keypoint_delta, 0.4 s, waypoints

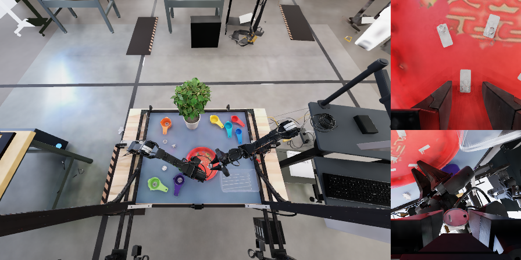R 102 891 161, -87 37 -32, 15 -41 -90, 32. L -9 1015 178, 16 94 30, 82 4 -57, 27. Camera 1035, 0 90 43, 100 0 0

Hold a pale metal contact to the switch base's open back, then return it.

R500500500505487471495513529 L499499501478498514523501483
